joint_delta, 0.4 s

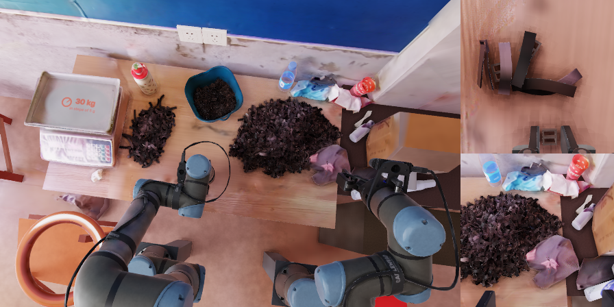R joints -72 -54 -111 -78 83 16, 372 -329 425, 49 -1 -87, -1 -100 0, 87. L joints -92 -93 -139 -38 88 -96, 354 115 14, 0 0 -100, 100 6 0, 21. Camera 210 3 1254, 21 3 -98, 13 -99 0

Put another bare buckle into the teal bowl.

L500501499500500500479
